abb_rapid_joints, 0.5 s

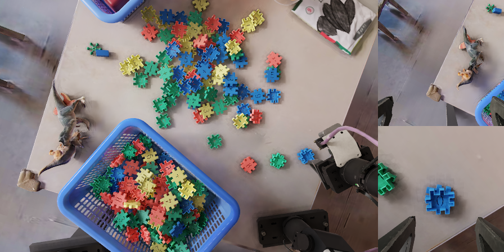R joints -21 76 42 -53 -1 -44, 193 -381 72, 7 -1 -100, 38 -92 4, 54. L joints 12 73 91 -80 6 12, 270 352 314, 48 1 -88, -1 -100 -1, 90. Camera 350 -29 550, -7 -5 -100, -12 -99 6
T_ROB_R: MoveAbsJ [-21.1,75.6,41.9,-52.7,-0.8,-43.8], vmax, fine, tool0;
T_ROB_R: g_MoveTo 53.6;
T_ROB_L: MoveAbsJ [12.5,73.4,91.1,-79.7,5.7,11.7], vmax, fine, tool0;
T_ROB_L: g_MoveTo 89.6;

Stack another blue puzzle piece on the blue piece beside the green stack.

T_ROB_R: MoveAbsJ [-5.0,61.0,54.0,-64.6,-1.8,-5.4], vmax, fine, tool0;
T_ROB_R: g_MoveTo 54.9;
